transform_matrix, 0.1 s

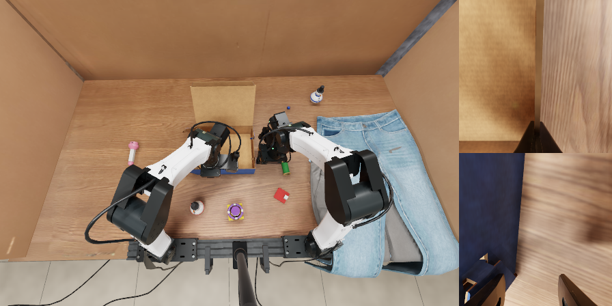R 310 -99 47, -4 37 -93, 10 -92 -37, 34. L 276 94 61, -1 0 -100, -100 2 1, 2. Camera 43 25 826, 36 0 -93, -3 -100 -1
right matrix: 0.994 0.101 -0.039 0.310 0.108 -0.924 0.366 -0.099 0.001 -0.369 -0.930 0.047; gripper: 0.034
left matrix: -0.017 -1.000 -0.014 0.276 -1.000 0.017 0.001 0.094 -0.001 0.014 -1.000 0.061; gripper: 0.002

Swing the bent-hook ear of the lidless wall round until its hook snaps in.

right matrix: 0.992 0.119 -0.041 0.313 0.125 -0.917 0.378 -0.084 0.008 -0.380 -0.925 0.049
left gripper: 0.000
